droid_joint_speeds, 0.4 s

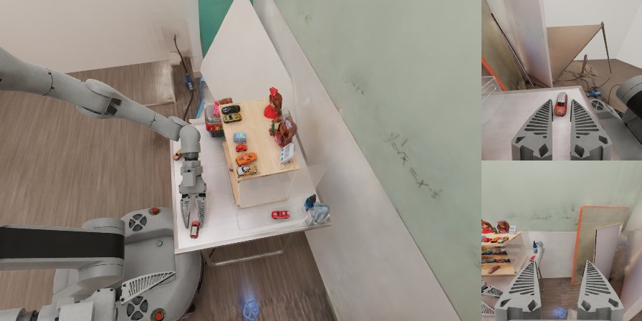R joints -127 4 9 -162 5 -17 5, 338 -274 313, 93 -4 -37, -3 -100 1, 119. L joints 24 30 55 -44 -17 -32 -66, 376 2 22, -13 -86 -50, -99 14 0, 46. Camera 482 -331 963, 11 52 -85, 98 -21 0

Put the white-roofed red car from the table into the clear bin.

[0.00, 0.00, 0.00, 0.00, 0.00, 0.00, 0.00, 0.01, -0.02, -0.01, 0.03, 0.04, -0.02, -0.04, 0.00, 0.89]
